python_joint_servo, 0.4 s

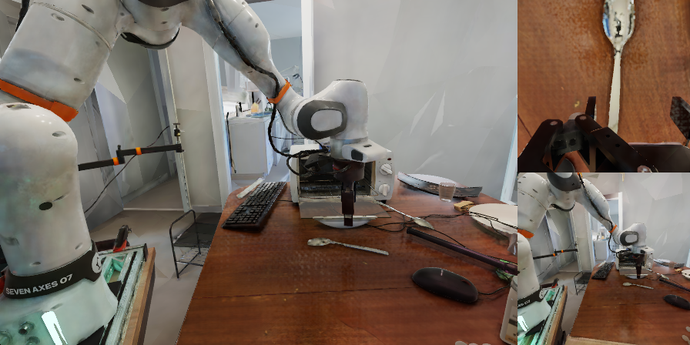R joints 35 33 -29 -111 23 141 28, 625 78 89, 3 0 -100, 58 81 1, 73. Camera 253 -460 407, 23 93 -28, 96 -26 -7
arm.servo_j([0.604, 0.569, -0.500, -1.934, 0.396, 2.460, 0.489])
arm.gripper.move(0.073)

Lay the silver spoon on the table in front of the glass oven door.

arm.servo_j([0.638, 0.461, -0.539, -1.971, 0.328, 2.366, 0.532])
arm.gripper.move(0.088)
